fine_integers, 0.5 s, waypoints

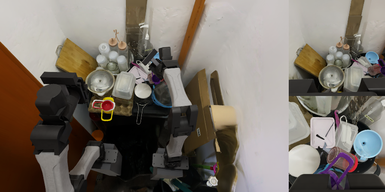R 445 -105 257, 54 30 -79, 76 -58 30, 1. L 186 210 480, 96 6 -26, 6 -100 0, 26. Camera -130 -50 992, 50 3 -87, 8 -100 2
44463,-10518,25747,25975,14389,10222,108,18555,20955,47962,-24582,-698,-18896,2569

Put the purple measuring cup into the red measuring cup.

26868,-1641,22529,21270,21582,7372,0,18555,20956,47961,-24594,-698,-18878,2532
